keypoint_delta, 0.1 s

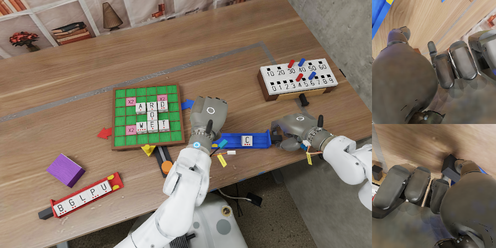R 294 762 317, -1 100 1, -1 1 -100, 16, tips -58 -150 228, -57 -175 229, -30 -138 133, -6 -138 135, 8 -150 123. L 88 665 344, 0 92 39, -4 -39 92, 40, tips -68 140 221, -67 191 222, -35 150 122, -17 156 123, 5 158 114. Camera 783, 0 90 44, 100 0 0

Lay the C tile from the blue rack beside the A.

R500500500500500495500500505t500500500i500500500 L531506485504495509502501501t500501500i500499500l500500500
